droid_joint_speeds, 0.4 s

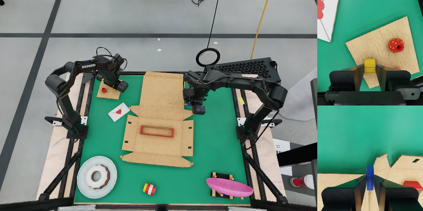R joints -29 97 67 -51 -11 -30, 132 -162 89, -9 22 -97, -100 -4 8, 11. L joints 57 106 65 -49 -1 -5, 263 287 33, 1 1 -100, 49 87 1, 22. Camera -284 9 1012, 40 1 -91, 1 -100 -1

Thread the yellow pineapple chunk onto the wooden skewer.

[-0.07, 0.16, 0.20, -0.03, -0.08, -0.28, 1.00, -0.02, -0.12, 0.05, -0.11, 0.00, -0.02, 0.77]
